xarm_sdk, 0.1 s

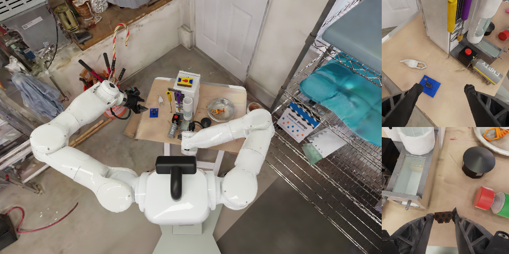R 374 -48 59, 53 -5 -85, -8 -100 0, 22. L 479 216 204, 29 -49 -82, -86 -50 0, 60. Camera -152 -43 1199, 45 0 -89, 2 -100 0
right.set_servo_cartesian([374.3, -47.5, 59.1, 179.9, -32.0, -4.7])
right.set_gripper_position(232)
left.set_servo_cartesian([479.3, 215.7, 203.9, -179.9, -34.9, -59.8])
left.set_gripper_position(626)

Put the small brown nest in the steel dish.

right.set_servo_cartesian([419.2, -105.3, 75.4, 179.2, -32.0, -6.3])
right.set_gripper_position(0)
left.set_servo_cartesian([479.3, 215.7, 203.9, -179.9, -34.9, -59.7])
left.set_gripper_position(622)
